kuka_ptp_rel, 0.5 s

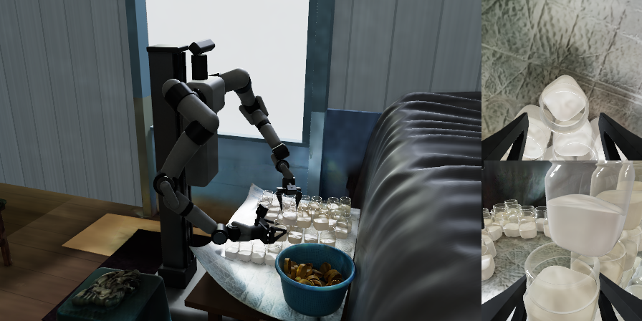R joints 35 25 -14 -91 0 -38 -21, 364 -48 129, 77 63 -8, 64 -77 0, 56. L joints -15 60 -55 -107 2 31 -29, 361 184 108, 9 -30 -95, -96 -29 0, 62. Torso joints 480. Base. Camera 619 -1582 978, -25 91 -34, 97 26 0

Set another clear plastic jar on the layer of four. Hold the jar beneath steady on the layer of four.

R: GRIP(49.7)
L: PTP_REL {A1 1.44, A2 -2.72, A3 0.68, A4 4.00, A5 -2.35, A6 -2.12, A7 -0.32}
L: GRIP(68.9)
